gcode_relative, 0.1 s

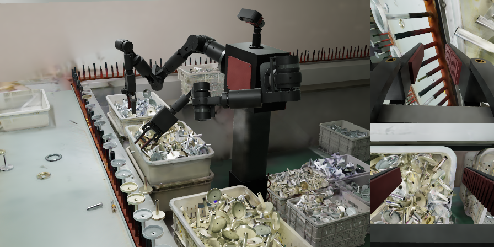R 435 -446 224, -2 -1 -100, -1 -100 1, 86. L 480 -103 169, 72 -10 -69, -65 26 -72, 34. Camera 904 1671 935, -33 -88 -34, -94 35 0

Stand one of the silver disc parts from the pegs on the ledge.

T2 G91 G1 X15.5 Y22.8 Z-5.7 A6.0 B-4.0 C-1.9 S36.0
